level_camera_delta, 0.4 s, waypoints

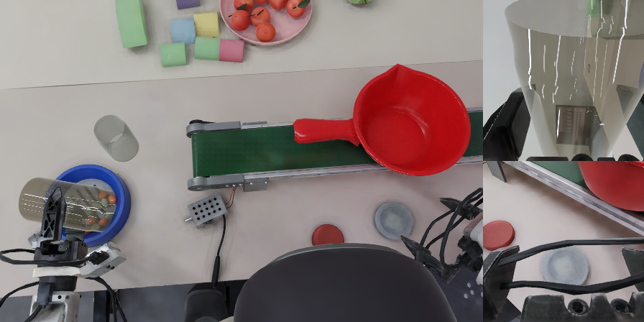R 289 636 111, -59 50 63, 73 1 69, 85. L -259 596 139, -3 3 100, 0 100 -3, 64. Camera 730, 0 95 32, 100 0 0

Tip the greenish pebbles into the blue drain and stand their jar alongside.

R500500500500500500501 L529509485495499429459
